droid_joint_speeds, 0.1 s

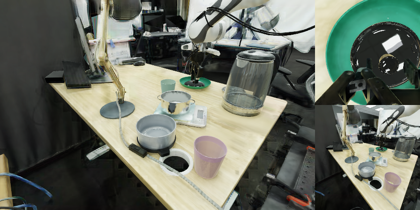R joints -22 48 7 -81 -6 128 -73, 699 -199 29, 0 0 -100, -87 50 0, 53. Camera 201 538 340, 66 -58 -48, -67 -74 -1

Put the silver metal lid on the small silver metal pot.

[0.00, 0.01, 0.00, 0.02, 0.00, -0.01, 0.00, 0.41]
